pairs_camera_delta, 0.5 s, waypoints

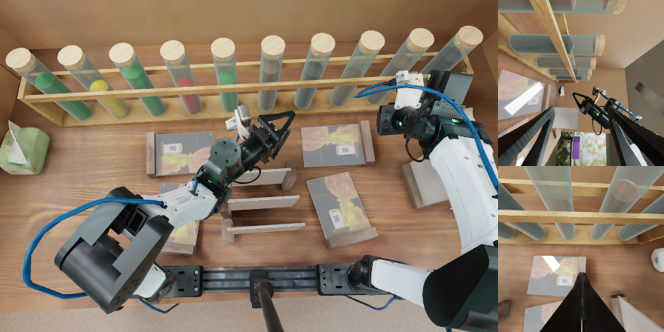R 336 -129 674, 1 -33 94, 100 -6 -3, 0. L 86 -95 628, 77 -60 22, 1 -33 -94, 72. Camera 786, 0 -31 -95

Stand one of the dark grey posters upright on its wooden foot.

R: position x=-1 y=+75 z=+64 rotation rx=-1.5 ry=+3.7 rz=+0.5 grip=+72 | L: position x=+0 y=+0 z=+0 grip=+1
